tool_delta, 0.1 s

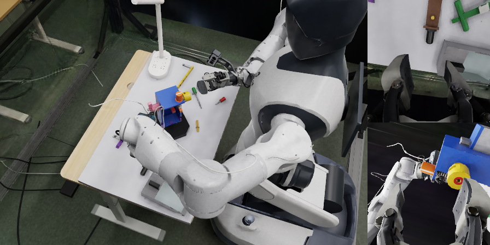R 69 974 808, -92 -19 -35, -25 96 14, 69. L -149 1070 553, -5 97 23, 97 10 -22, 43. Camera 1244, 0 84 54, 100 0 0

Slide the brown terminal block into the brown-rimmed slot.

R500500500500500500501 L482498521497499500501
